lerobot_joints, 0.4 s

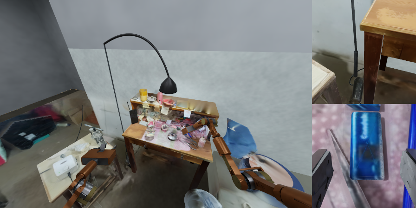R joints 131 -89 -78 -65 15 76 -18, 726 -285 165, 47 19 -86, 37 -93 0, 36. L joints 98 109 -71 -113 41 46 -33, 505 323 265, 91 -3 -42, -3 -100 0, 84. Base. Camera 68 -2 875, 85 0 -52, -1 -100 0
{"right_j1.pos": 130.8, "right_j2.pos": -89.1, "right_j3.pos": -78.0, "right_j4.pos": -65.3, "right_j5.pos": 14.7, "right_j6.pos": 76.0, "right_j7.pos": -17.6, "right_grip.pos": 43, "left_j1.pos": 98.4, "left_j2.pos": 109.4, "left_j3.pos": -70.6, "left_j4.pos": -113.1, "left_j5.pos": 41.1, "left_j6.pos": 45.9, "left_j7.pos": -33.4, "left_grip.pos": 100, "forward.pos": 0.0, "left.pos": 0.0, "turn_left.pos": 0.0}

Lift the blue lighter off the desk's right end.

{"right_j1.pos": 131.1, "right_j2.pos": -89.5, "right_j3.pos": -78.1, "right_j4.pos": -61.8, "right_j5.pos": 14.5, "right_j6.pos": 72.4, "right_j7.pos": -17.8, "right_grip.pos": 42, "left_j1.pos": 98.4, "left_j2.pos": 109.4, "left_j3.pos": -70.6, "left_j4.pos": -113.1, "left_j5.pos": 41.1, "left_j6.pos": 45.9, "left_j7.pos": -33.4, "left_grip.pos": 100, "forward.pos": -0.1, "left.pos": 0.0, "turn_left.pos": 0.0}
